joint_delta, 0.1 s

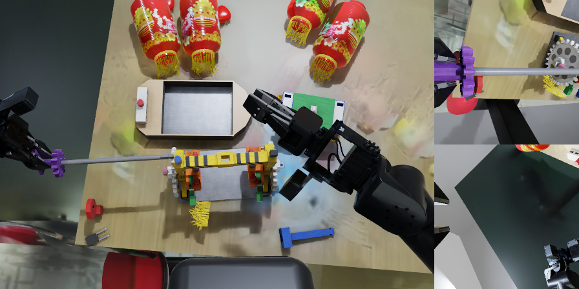R joints -2 -45 18 -130 88 -22 4, 423 -52 408, 60 80 -3, -56 44 70, 26. L joints -60 64 -86 -63 30 2 -91, 360 422 175, -40 -53 -75, -87 -5 50, 23. Camera 155 20 1162, 24 0 -97, 0 -100 0

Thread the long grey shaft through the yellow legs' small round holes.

R500500500500500500500501 L500502500485501510505477
